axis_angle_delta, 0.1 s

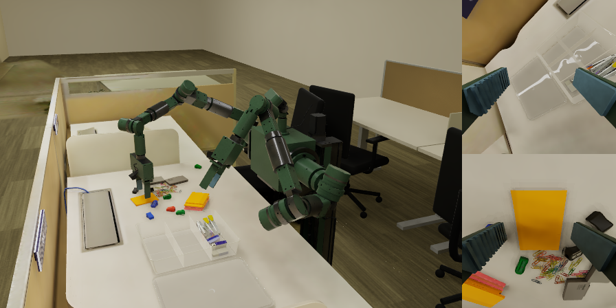R 650 -149 44, 0 -1 -100, 18 -98 1, 86. L 536 378 279, 57 2 -82, -51 -78 -38, 86. Base. Head -18 46. Camera 899 1464 791, -35 -87 -34, -93 37 0

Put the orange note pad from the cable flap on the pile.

right position: 0.0 -0.1 -1.9; rotation: 0.47 -0.62 -0.63 0.1; gripper: 8.6
left position: 0.0 0.0 0.0; rotation: 0.85 -0.30 -0.43 0.1
head: 0.0 -0.1
